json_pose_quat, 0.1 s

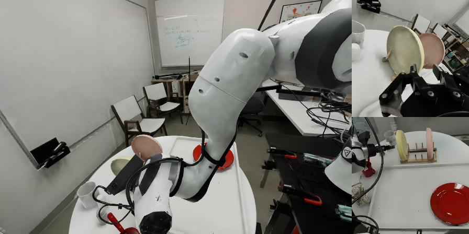R 736 83 198, 59 -70 -40, -50 -70 51, 45. Camera 424 460 670, 30 -84 -44, -95 -30 -7
{"arm": {"position": [0.736, 0.083, 0.198], "rotation": [0.367, 0.827, -0.119, 0.409], "gripper": 0.045}}

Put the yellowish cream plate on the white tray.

{"arm": {"position": [0.744, 0.071, 0.193], "rotation": [0.368, 0.827, -0.119, 0.408]}}
